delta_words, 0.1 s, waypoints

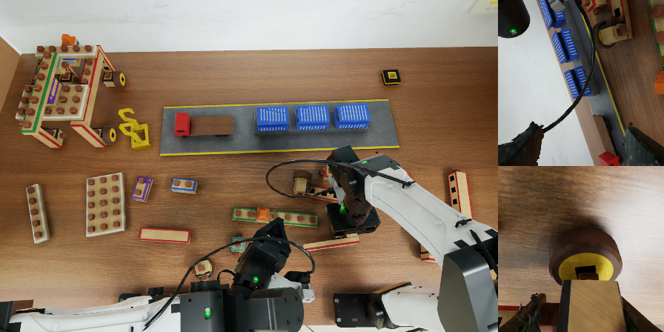R 225 734 115, 7 96 -25, 99 -4 13, 43. L 39 596 91, 36 49 79, -34 86 -38, 53. Camera 785, -1 93 36, 100 1 0

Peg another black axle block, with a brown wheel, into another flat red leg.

R left 1 up 20 away 4 tipaway 2 tipleft 2 close 43 L right 0 tipaway 0 open 1
